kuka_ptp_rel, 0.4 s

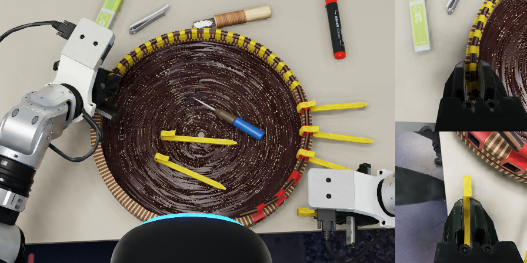R joints -11 -68 24 -11 15 10 61, 204 -167 12, 3 57 -82, 100 -4 0, 7. L joints -47 43 -26 14 -46 52 -11, 400 136 46, 65 -35 -67, -47 -88 1, 14. Camera -2 0 864, 36 1 -93, 1 -100 -1

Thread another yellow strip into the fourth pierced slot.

R: PTP_REL {A1 0.90, A2 -6.27, A3 -7.10, A4 -6.67, A5 8.98, A6 4.98, A7 1.71}
R: GRIP(0.0)
L: PTP_REL {A1 0.00, A2 -0.03, A3 -0.05, A4 0.08, A5 0.06, A6 -0.18, A7 -0.04}
L: GRIP(0.0)
